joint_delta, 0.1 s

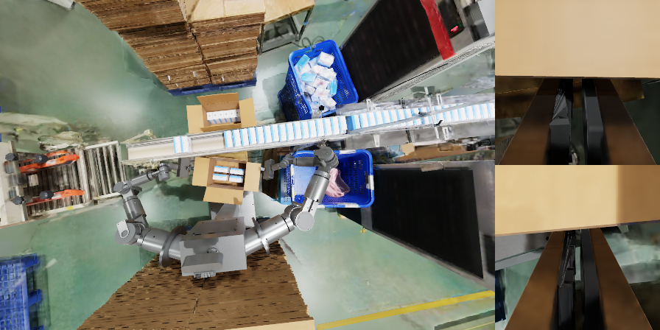R joints -1 41 -54 -100 120 20 -35, 313 -336 261, -15 53 -84, 92 -23 -31, 3. L joints 27 39 -2 -106 -83 58 32, 410 269 263, -11 -49 -87, -98 19 2, 4. Camera 336 -214 1592, 4 -1 -100, -10 -99 0

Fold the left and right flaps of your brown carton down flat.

R481518503509497486506499 L508512506509511490495499
